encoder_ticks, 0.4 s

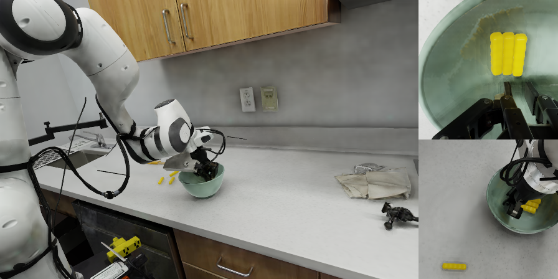R joints -1 11 12 -143 -30 172 20, 530 144 35, 33 4 -94, -34 94 -9, 21. Camera 118 -556 467, 50 80 -32, 80 -57 -17
2040,2168,2188,423,1702,4006,2279,21

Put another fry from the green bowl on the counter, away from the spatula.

1989,2168,2253,429,1808,3928,2180,23
